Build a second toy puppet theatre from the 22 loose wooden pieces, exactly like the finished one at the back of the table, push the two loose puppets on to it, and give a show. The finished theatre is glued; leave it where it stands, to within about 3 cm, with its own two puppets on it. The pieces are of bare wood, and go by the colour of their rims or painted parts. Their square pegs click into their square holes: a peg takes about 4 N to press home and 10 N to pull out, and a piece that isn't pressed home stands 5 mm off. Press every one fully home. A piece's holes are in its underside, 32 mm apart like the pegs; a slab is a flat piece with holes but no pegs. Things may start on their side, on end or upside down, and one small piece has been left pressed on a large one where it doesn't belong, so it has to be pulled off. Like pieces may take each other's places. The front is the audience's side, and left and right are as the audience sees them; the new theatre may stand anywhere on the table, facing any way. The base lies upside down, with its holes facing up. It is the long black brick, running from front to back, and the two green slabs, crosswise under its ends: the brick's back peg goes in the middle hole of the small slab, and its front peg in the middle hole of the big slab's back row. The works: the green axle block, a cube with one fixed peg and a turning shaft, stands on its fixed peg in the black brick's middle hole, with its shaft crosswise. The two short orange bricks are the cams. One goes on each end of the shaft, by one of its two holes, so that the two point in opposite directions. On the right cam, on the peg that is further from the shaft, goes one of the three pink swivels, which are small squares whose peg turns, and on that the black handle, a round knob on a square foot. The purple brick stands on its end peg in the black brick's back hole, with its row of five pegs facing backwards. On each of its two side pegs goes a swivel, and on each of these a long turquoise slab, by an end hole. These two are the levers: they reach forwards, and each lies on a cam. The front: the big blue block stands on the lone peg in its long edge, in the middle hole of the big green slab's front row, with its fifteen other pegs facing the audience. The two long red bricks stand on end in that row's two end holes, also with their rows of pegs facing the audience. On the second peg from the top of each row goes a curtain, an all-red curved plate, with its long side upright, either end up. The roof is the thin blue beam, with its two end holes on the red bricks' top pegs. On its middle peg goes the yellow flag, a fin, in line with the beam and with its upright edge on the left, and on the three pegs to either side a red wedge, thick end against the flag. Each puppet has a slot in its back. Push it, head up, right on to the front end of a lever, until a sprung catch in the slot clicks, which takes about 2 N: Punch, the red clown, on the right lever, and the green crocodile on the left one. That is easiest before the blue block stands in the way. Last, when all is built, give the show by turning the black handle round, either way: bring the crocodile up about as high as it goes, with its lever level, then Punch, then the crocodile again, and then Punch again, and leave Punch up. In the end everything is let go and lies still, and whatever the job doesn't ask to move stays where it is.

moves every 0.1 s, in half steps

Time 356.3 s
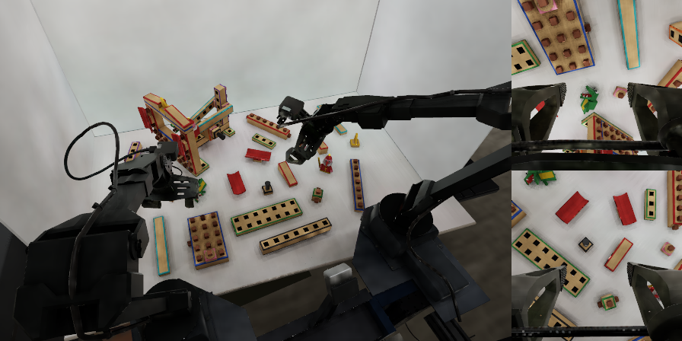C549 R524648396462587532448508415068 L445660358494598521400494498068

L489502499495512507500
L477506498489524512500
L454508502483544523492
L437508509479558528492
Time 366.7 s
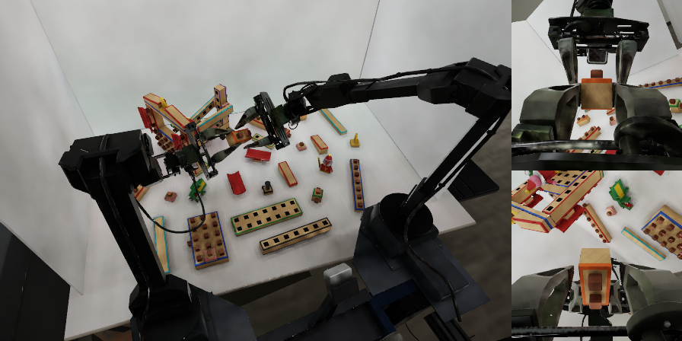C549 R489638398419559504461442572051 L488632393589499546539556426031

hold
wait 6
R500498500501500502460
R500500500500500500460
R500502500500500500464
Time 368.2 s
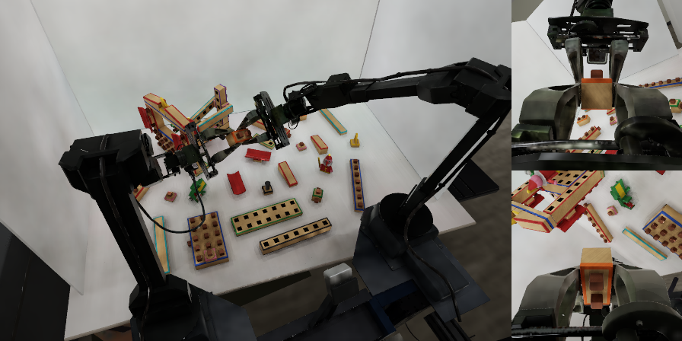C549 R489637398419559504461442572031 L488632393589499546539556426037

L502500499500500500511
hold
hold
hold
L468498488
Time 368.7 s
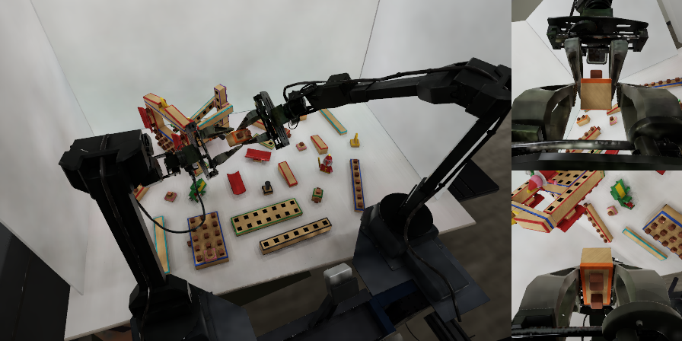C549 R489637398419559504462442572031 L488632392589499545538556426043

L434494475502496499500
L413478464
R502500499 L414464458497496497500
R510506499512488495490 L447452463496502498500
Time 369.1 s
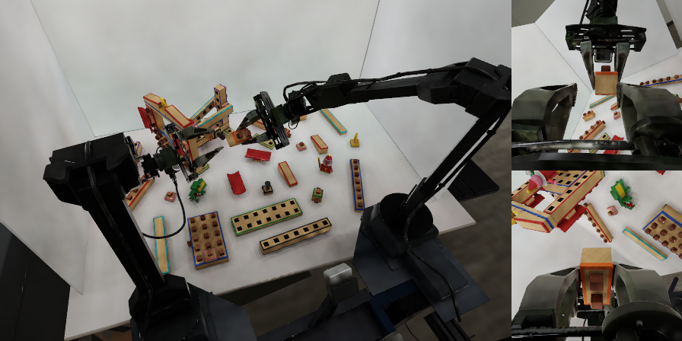C549 R489637398419559504461442571031 L475628387588498547540556428043

R519514497523478490490 L475448474
R538524499542458482490 L494466487498502501500
R554536498554444474490 L499484496
R575546507562434468490 L498496501
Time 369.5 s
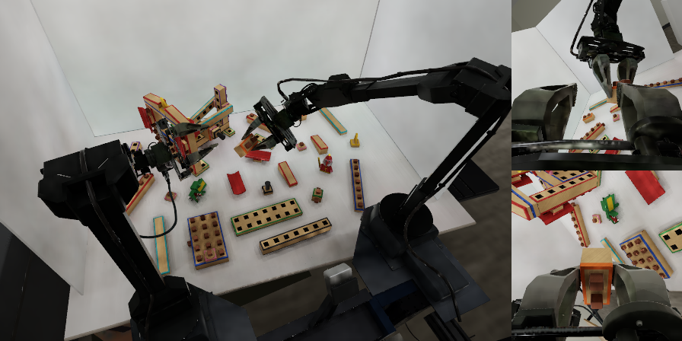C549 R495643397427568499437433538031 L474623385589499546539556427043

R586552508567428464490 L497500503
R599562510563426459490 L495498504
R606568509556426457490 L495498504
R613574508547426454490 L495498504
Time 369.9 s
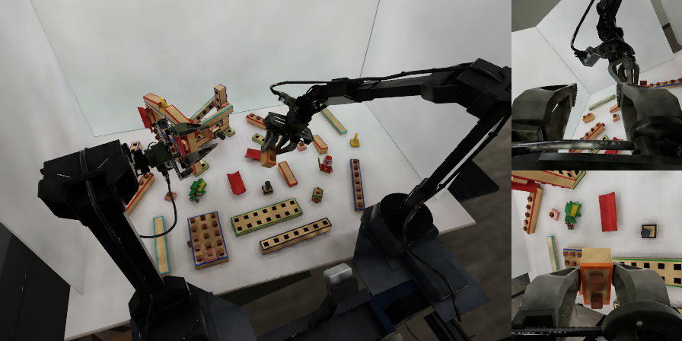C549 R507651398443582498419443485031 L474623385589499546539556427043

R616574509542426453490 L497500503
R620576510533426453490
R621578512528426452490
R624578512521424450490
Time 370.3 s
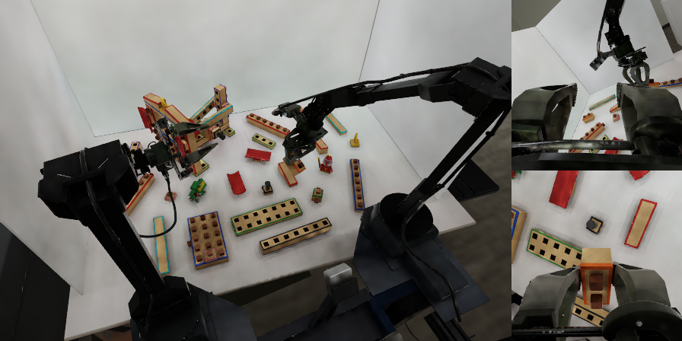C549 R528665401472596500431480430031 L474622385589499546539556426043

R624576512518422450490
R621574515511418451490
R618572517507416449490
R612572523501418452490
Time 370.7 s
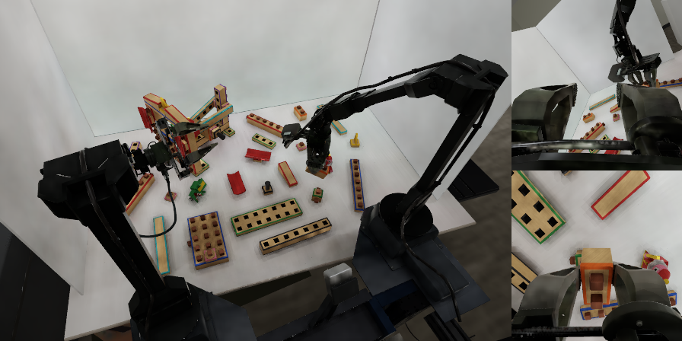C549 R546677404501600502475502403031 L474622385589499546539556427043

R606574525498418454490
R588584519494432463490
R570590514494446471490
R547582499493472480490
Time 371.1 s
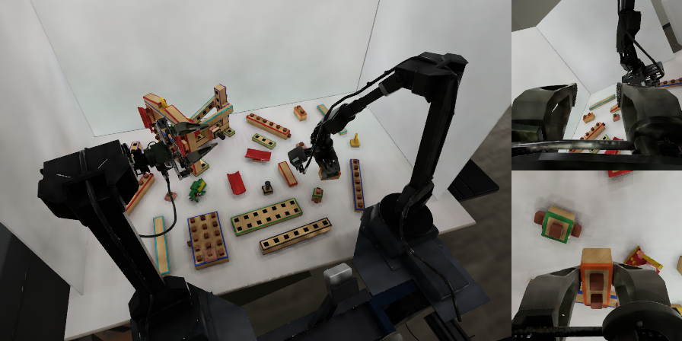C549 R557691408520598506515503401031 L474622385589499546539556427043

R536570487493492485490
R527542485495500491490
R519520486
R516508488
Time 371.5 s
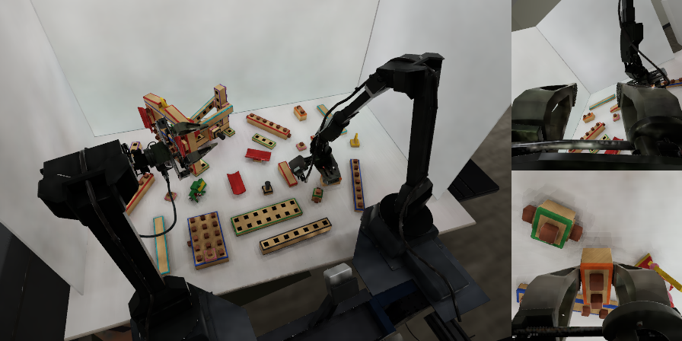C549 R559698408523597505518501402031 L474622385589499546539556427043

R515504487
R515504487
R515504487
R515504490
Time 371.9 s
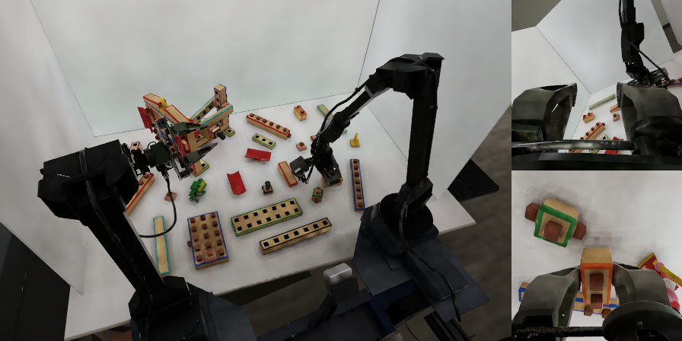C549 R560698407524597504518500402031 L474622385589499546539556426043

R509502495
R506500498
hold
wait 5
R504504502
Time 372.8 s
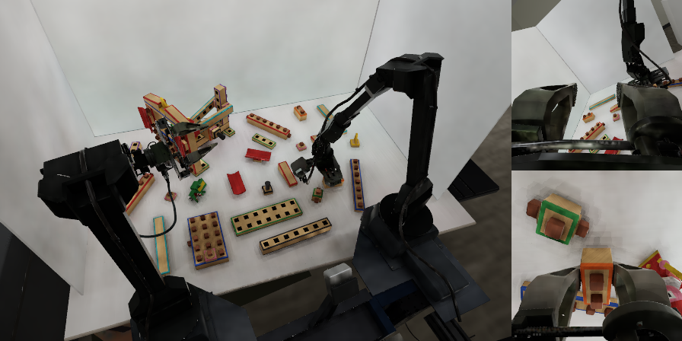C549 R561698407524597504517499402031 L474622385589499546539556426043

R505510503
R507512505
R504514502
R501516502
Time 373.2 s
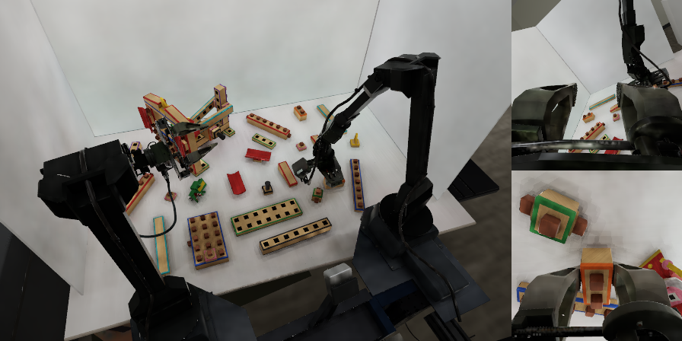C549 R562700407525597504517499401031 L474622385589499546539556426043

R500514500
R499512498
R499510498502500499490
R499508498
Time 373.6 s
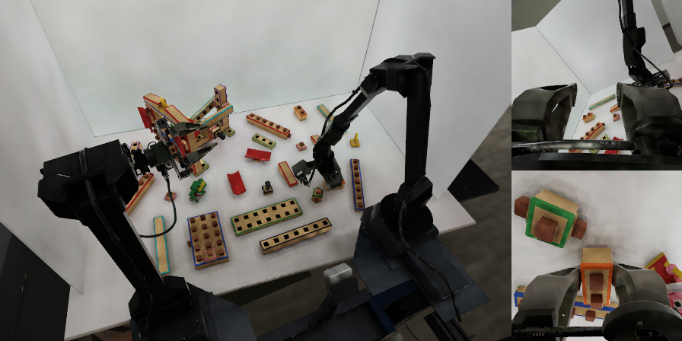C549 R563702407525597504516500401031 L474622385589499546539556426043

R499506498
R497506497499498498490
R496504498
R496504498
R500500500500500500490
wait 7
R499500498500500500514
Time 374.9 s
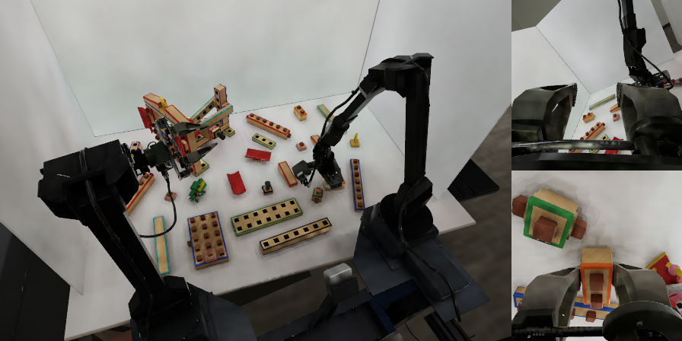C549 R563702407526597504516500401031 L474622385589499546539556426043

R500500500500500500514
R500500500500500500512
hold
hold
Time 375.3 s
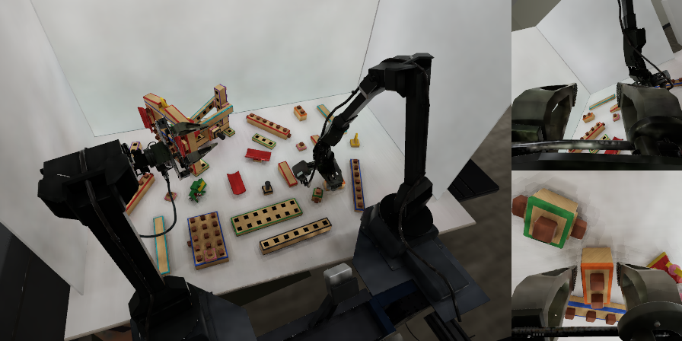C549 R563702407526597504516500401044 L474622385589499546539556426043

hold
R498480494497498497500
R497460490496498495500
R487436490499500496500
R478424493
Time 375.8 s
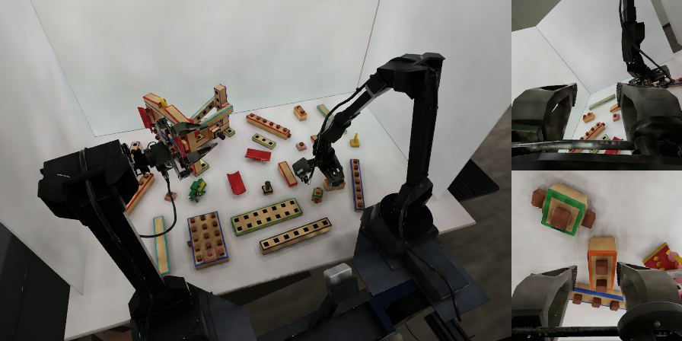C549 R564697405529596501516497401044 L474622385589499546539556426043

R455420497503520503505
R432418501505540509505
R406434507510568512505
R389450512512586514500
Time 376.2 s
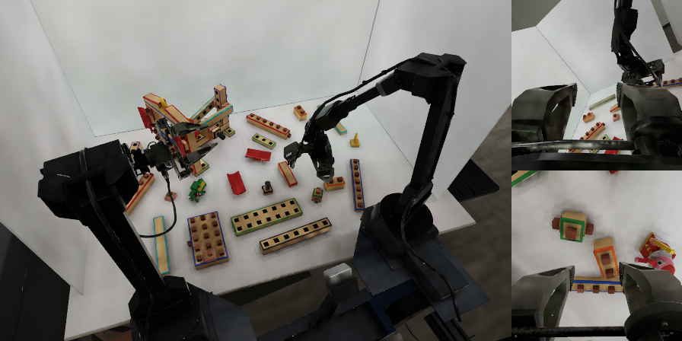C549 R553684404525597495484499401050 L474622385589499546539556426043

R380466511509594513500
R380474508506596510500
R375482508504594507500
R367486509501592507500
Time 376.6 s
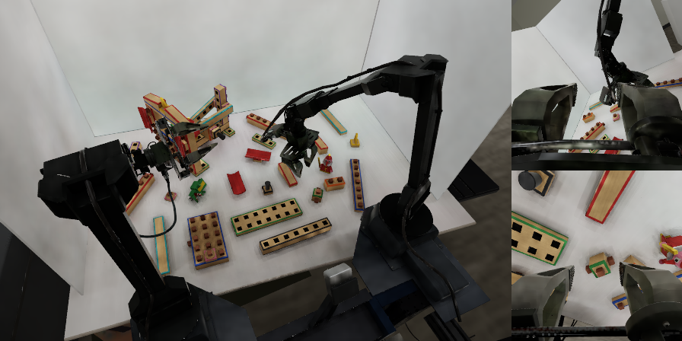C549 R536680405516598487435501424050 L474622385589499546539556426043

R364506514498584504500
R361522519497576503500
R378534521497560503500
R394538520498548501500
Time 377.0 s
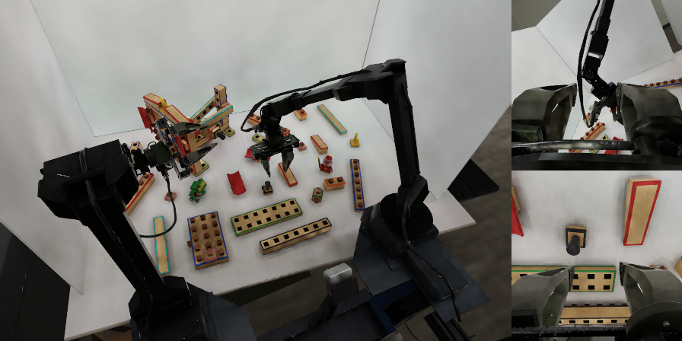C549 R514686407507597477405500468050 L474622385589499546539556426043

R434536515500526503500
R463532506501510504500
R478516505
R481502509
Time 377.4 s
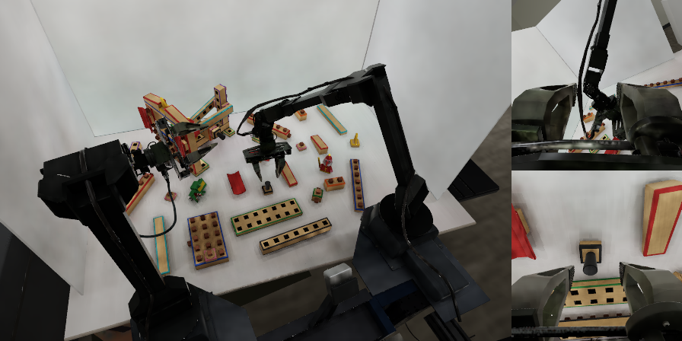C549 R510692407506597475403500476050 L474622385589499546539556426043

R481492509
R482490507
R481490509
R481490509
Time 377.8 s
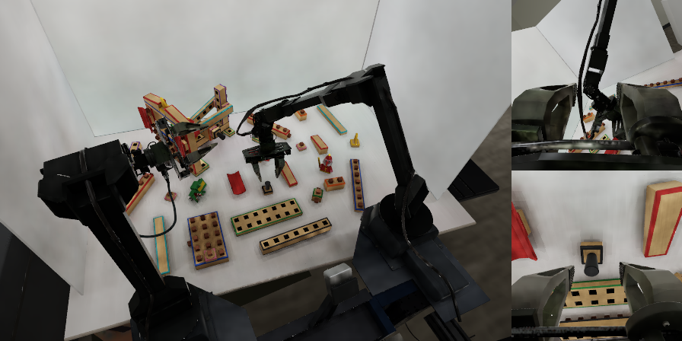C549 R509692407505597475403499476050 L474622385589499546539556426043

R485490505
R491492502
R495496504
R495496504
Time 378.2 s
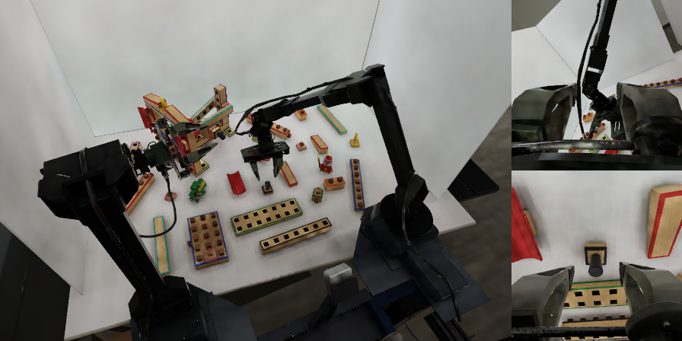C549 R508692407505597476403499476050 L474622385589499546539556426043

R498496504
hold
hold
hold
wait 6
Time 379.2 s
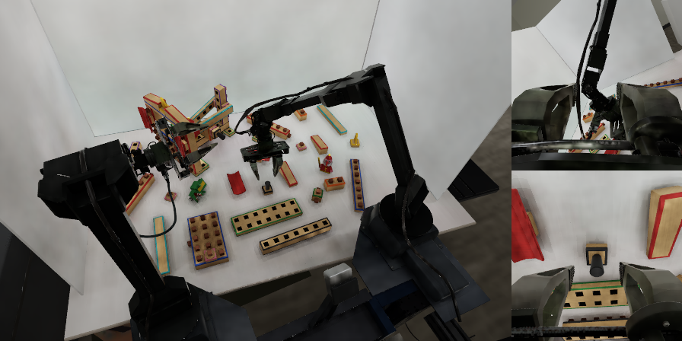C549 R508691408504597476403498476050 L474622385589499546539556426043

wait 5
R499516498
R496532495501500502500
R501550489
R509564479
